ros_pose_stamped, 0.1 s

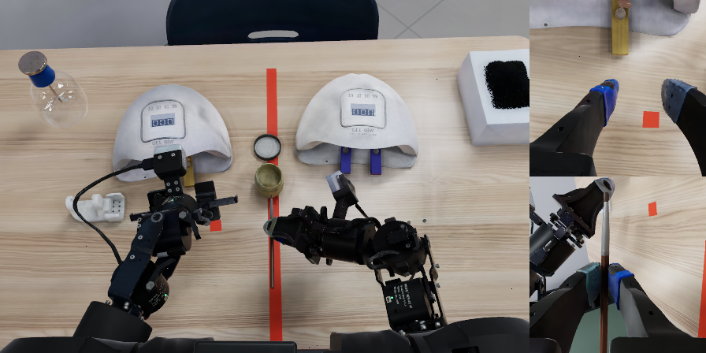R 248 1 121, 31 85 -42, -13 -40 -91, 5. L 332 130 61, 60 -4 -80, 10 -99 13, 36. Camera -3 -4 867, 41 2 -91, -2 -100 -3
right_pose: {position: {x: 0.2477, y: 0.0014, z: 0.1208}, orientation: {x: -0.831, y: 0.139, z: -0.095, w: 0.530}}
right_gripper: {position: 0.0046}
left_pose: {position: {x: 0.3323, y: 0.1300, z: 0.0606}, orientation: {x: 0.945, y: 0.068, z: 0.317, w: 0.044}}
left_gripper: {position: 0.0356}

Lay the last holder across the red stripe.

right_pose: {position: {x: 0.2475, y: 0.0016, z: 0.1208}, orientation: {x: -0.831, y: 0.139, z: -0.096, w: 0.530}}
right_gripper: {position: 0.0000}
left_pose: {position: {x: 0.3444, y: 0.1346, z: 0.0585}, orientation: {x: 0.944, y: 0.063, z: 0.324, w: 0.017}}
left_gripper: {position: 0.0362}
